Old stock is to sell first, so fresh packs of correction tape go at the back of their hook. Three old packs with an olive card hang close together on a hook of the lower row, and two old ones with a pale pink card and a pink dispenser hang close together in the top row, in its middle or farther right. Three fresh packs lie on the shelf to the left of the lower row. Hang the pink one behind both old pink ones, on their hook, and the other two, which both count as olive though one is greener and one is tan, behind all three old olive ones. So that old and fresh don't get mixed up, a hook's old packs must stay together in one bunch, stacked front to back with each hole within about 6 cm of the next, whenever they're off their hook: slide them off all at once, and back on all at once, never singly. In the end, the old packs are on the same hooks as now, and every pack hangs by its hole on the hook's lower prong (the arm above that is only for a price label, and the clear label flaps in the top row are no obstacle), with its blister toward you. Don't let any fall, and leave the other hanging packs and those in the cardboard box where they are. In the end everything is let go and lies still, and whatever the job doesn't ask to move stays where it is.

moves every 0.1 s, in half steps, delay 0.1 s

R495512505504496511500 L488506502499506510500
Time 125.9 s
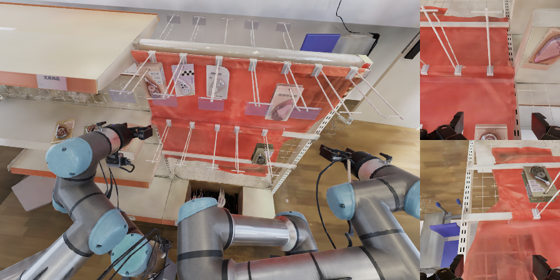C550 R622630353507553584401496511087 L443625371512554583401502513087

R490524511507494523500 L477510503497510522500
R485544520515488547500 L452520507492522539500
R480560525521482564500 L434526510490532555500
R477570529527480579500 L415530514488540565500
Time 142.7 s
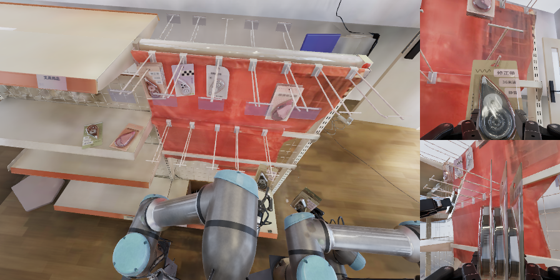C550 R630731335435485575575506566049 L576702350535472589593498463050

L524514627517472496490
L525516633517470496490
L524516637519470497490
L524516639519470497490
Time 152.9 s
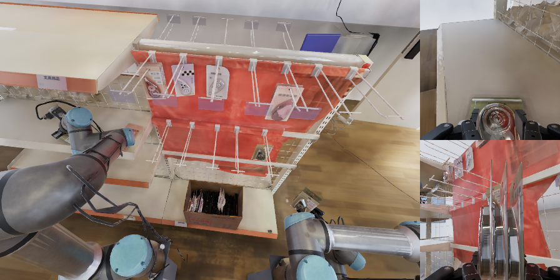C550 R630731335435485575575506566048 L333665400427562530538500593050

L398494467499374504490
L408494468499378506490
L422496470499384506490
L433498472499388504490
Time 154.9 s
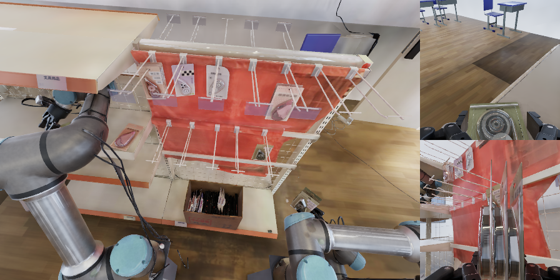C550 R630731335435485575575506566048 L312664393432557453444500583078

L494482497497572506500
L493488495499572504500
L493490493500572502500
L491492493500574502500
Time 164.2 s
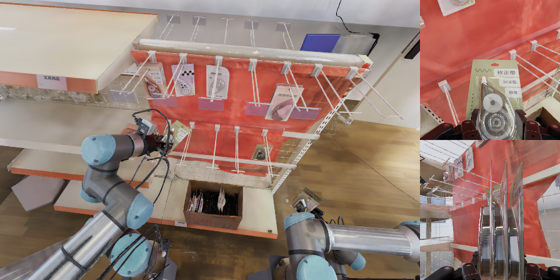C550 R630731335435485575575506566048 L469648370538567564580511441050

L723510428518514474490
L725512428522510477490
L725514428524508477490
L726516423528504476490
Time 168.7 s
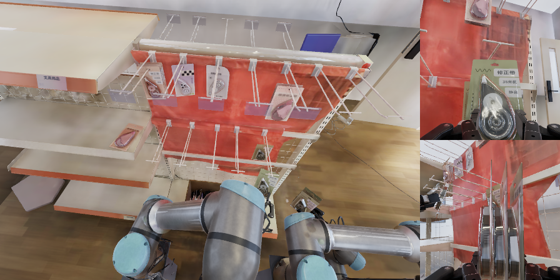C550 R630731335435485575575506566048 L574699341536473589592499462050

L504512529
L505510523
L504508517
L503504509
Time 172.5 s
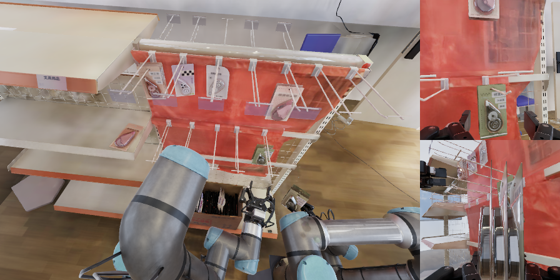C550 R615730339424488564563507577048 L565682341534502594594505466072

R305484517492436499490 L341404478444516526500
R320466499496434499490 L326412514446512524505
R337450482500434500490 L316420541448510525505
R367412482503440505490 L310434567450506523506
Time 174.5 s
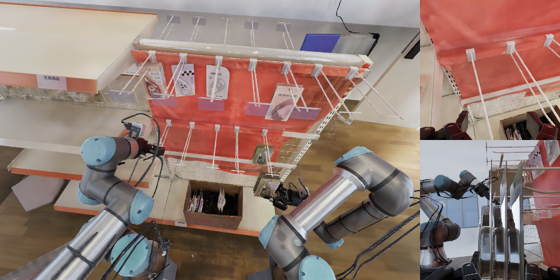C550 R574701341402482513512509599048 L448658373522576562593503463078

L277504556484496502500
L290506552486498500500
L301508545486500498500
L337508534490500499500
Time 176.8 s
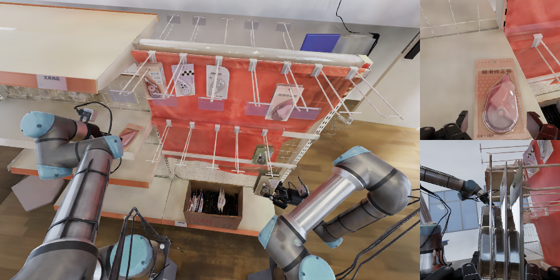C550 R575702343403482514512516598048 L403659384520582554594499465078

R502504516475500502490
R502508527490500500490
R503514537500500500490
R504518551516500498490
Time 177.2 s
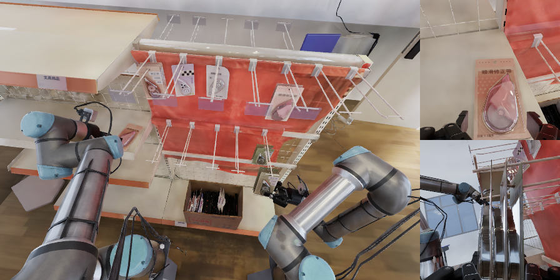C550 R575702345403482516511525596048 L403659384520582554594499465078

R507520562529500496490
R507520576541500496490
R509520586547500495490
R509516590545500495490
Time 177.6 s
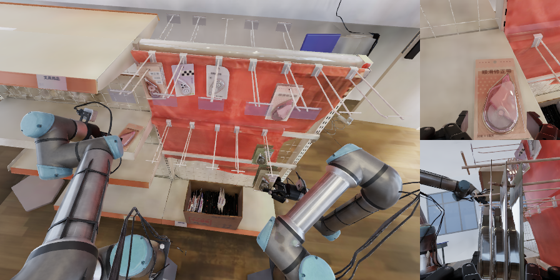C550 R576704352403482514512515598048 L403659384520582554594499465078

R508514592541500496490
R506510580529500496490
R506506568519500497490
R503504545510500498490
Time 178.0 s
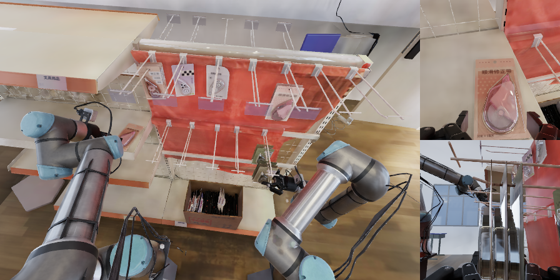C550 R577706363402481511512498599048 L403659384520582554594499465078

R502502529
R500502516
R499500508
R499500504
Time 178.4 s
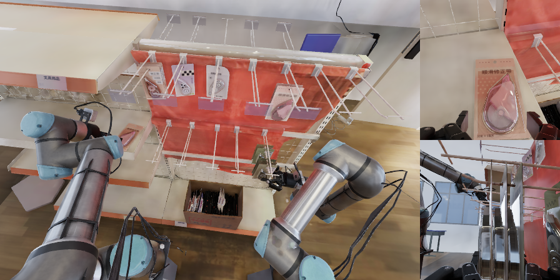C550 R578706367402482510512495599048 L403659384520582554594499465078

hold
hold
hold
R500502500500500500520
R500502500500500500520
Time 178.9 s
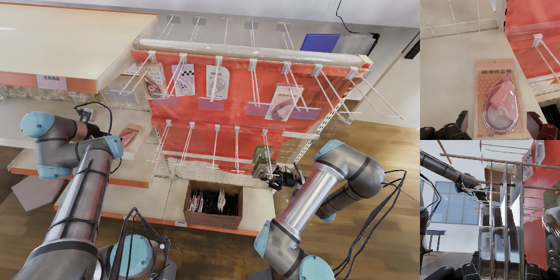C550 R578707367402482510512495599048 L403659384520582554594499465078

R500502500500500500520
R500502500500500502520
R521506497500500502517
R543508496
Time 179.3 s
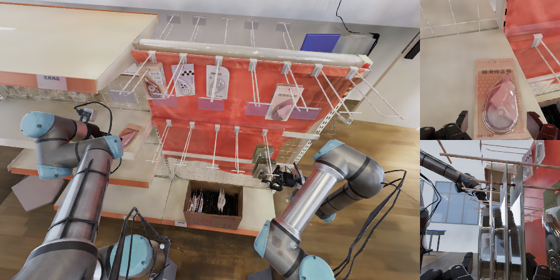C550 R578707367402482510512495599067 L403659384520582554594499465078

R584498494
R620486496
R620436510
R612388523
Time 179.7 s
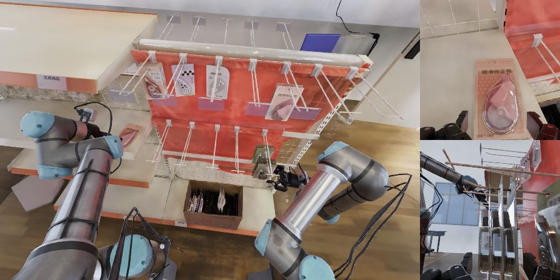C550 R586707367402481510512495599068 L403659384520582554594499465078

R592342534
R577310542502498502500
R566292546
R559282549
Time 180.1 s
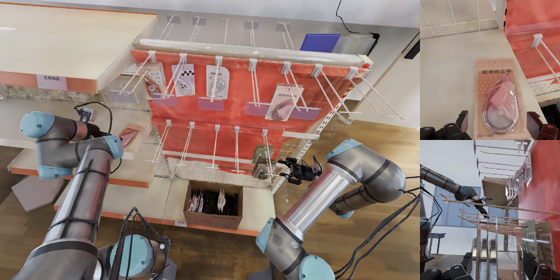C550 R598691371402480510511495599068 L403659384520582554594499465078

R551276550
R545272549
R529270547
R515270547500500502500
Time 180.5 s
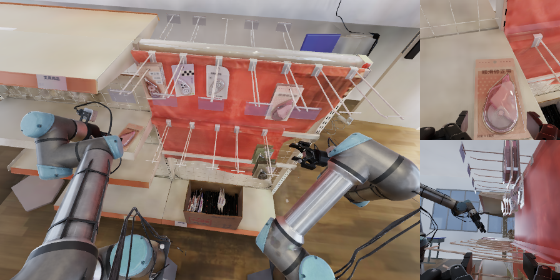C550 R605664377403479510511495599068 L403659384520582554594499465078

R490286543
R470302538
R463340531500502500500
R460372522
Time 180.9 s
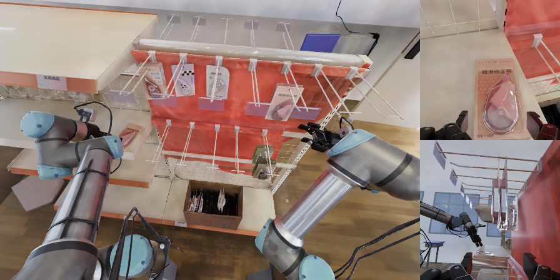C550 R605639383403479510511495599068 L403659384520582554594499465078

R470416514
R481448507
R490472502
R494484501
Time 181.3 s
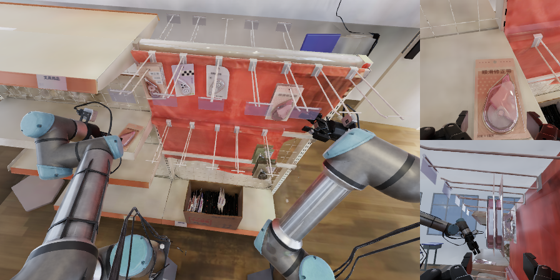C550 R601627385403479510512495599068 L403659384520582554594499465078

R496492499
R498494500
hold
hold
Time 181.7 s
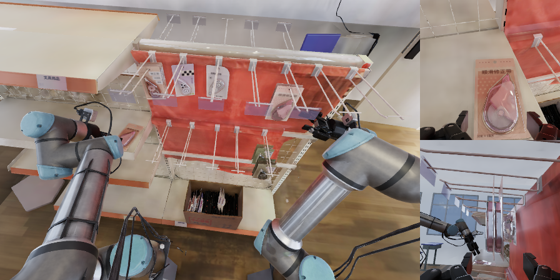C550 R601626385403479511512495599068 L403659384520582554594499465078

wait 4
R484500502 L506506501
R467496503 L510514503
R434490506 L517528511
R405484510 L524540518
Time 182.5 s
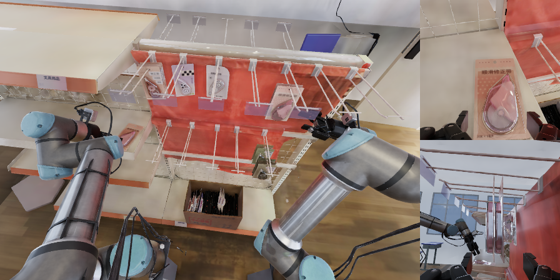C550 R599625385403479510512495599068 L403660384520582554594500465078

R385478511 L523546524
R373476513 L520550529
R387478511 L516544527
R403482510 L513538522
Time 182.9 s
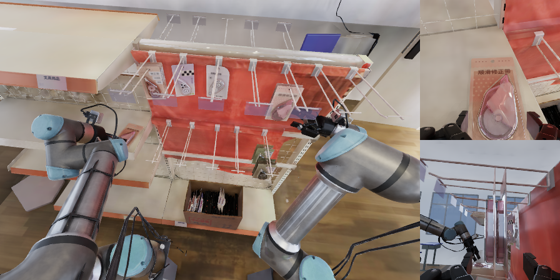C550 R587623386403479510512495599068 L406665387520582554594500465078

R430486506 L508526515500500500470
R451492503 L505518509500500500470
R469494501 L503510505500500500470
R484498502 L502506502
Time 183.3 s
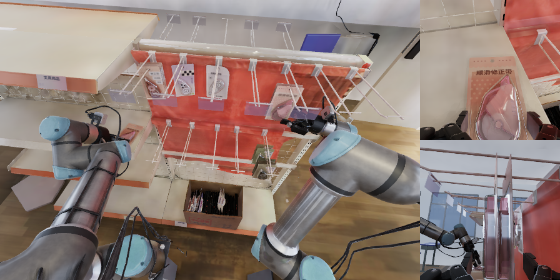C550 R577621387403479510512495599068 L407668389520582554594500465071

R490500500500500500460 L502504500500500500483
R496500501500500500460 L502504500500502500491
R498500500500500500460 L501490496500502500491
L501476494500502500491
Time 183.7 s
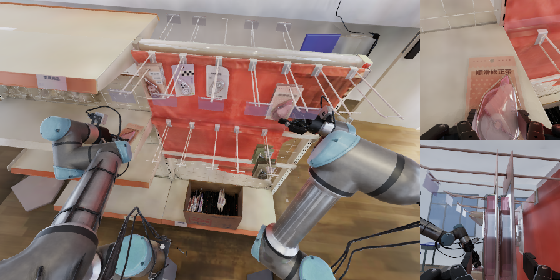C550 R576620388403479510512495599063 L407668389520582554594500465057

R500500500500500500462 L496452483
R500500500500500500476 L492428474
R500500500500500500488 L491434476
R500500500500500500488 L495450481
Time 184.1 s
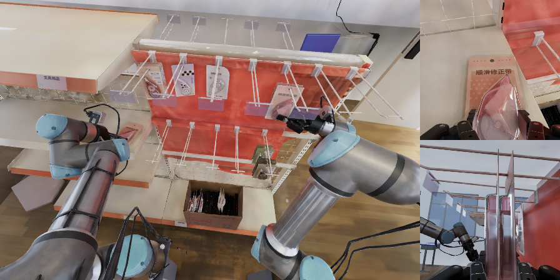C550 R576620388403479510512495599033 L407664387521582553594499465057

R500500500500500500488 L496468487
L499482494
L498490498
L498492500
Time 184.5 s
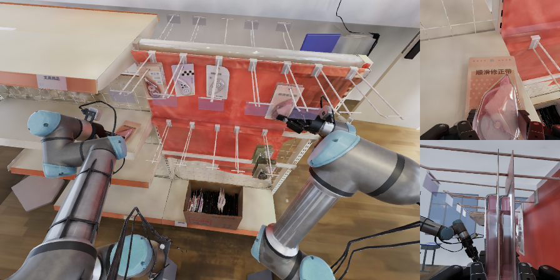C550 R576620388403479510512495599033 L406660386521582553594499465057

L500494500
hold
hold
hold
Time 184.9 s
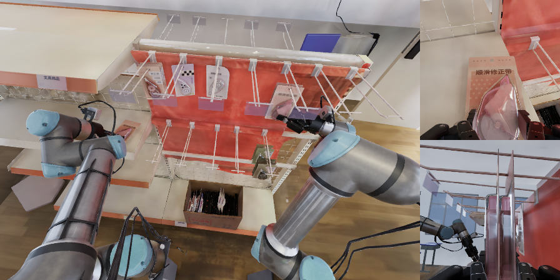C550 R576620388403479510512495599033 L406659385521582554594500465057

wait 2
R499500496
R499498492
R497498477
R495498463
R493498436
R492498418
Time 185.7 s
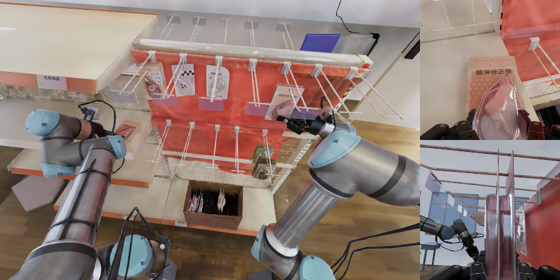C550 R575620385403479510512495599033 L406659386521582554594500465057

R490496402
R488496391
R489496397
R490498405
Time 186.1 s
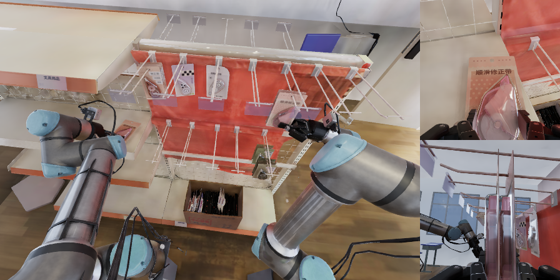C550 R574620374403479510512495599033 L406659386521582554594500465057

R492498420
R494500434
R492498430484500502490 L528494500
R491494422469500503490 L557488498
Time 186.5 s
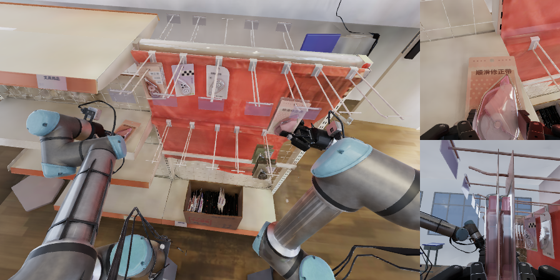C550 R573619364403479510512495599033 L406659386521582554594500465057

R490488407450500507490 L612476495504502501490
R487482397436500509490 L657468489506504499490
R490482405442500508490 L692466484510504500490
R490482420455500505490 L713466479512504498490
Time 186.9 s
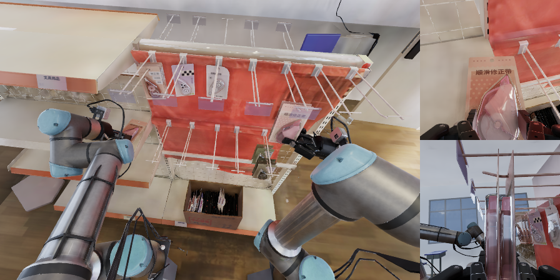C550 R572618354403479514512512599033 L418657385521581554593500464057

R492486442475500502490 L724472475514504498490
R494490461494500501490 L731478472517506496490
R498494475508500499490 L733484470517506496490
R498496486519500497490 L733488470519506495490
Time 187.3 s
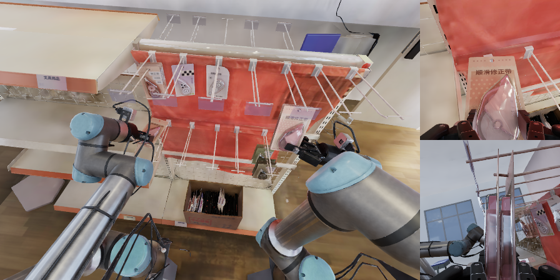C550 R571616346404480517511526596033 L445654383522578558593502462057

R499498492527500496490 L733492468521506493490
R501498496529500496490 L734494466522506491490
R500498490525500498490 L734498460524506489490
R500496484518500499490 L735500456526506488490
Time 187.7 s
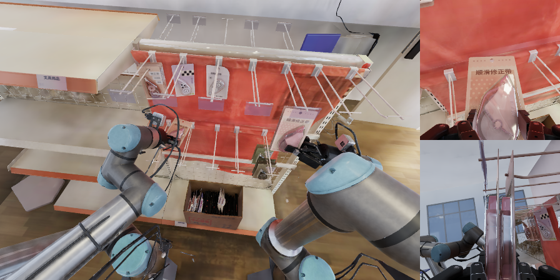C550 R570616345403480515512516598033 L473653380525573563592503460057

R503518482512500498490 L734502448530506486490
R507540483509500497490 L733502442535508483490
R530580490507502493490 L732498434541508480490
R551614498505502491490 L731492427550508477490
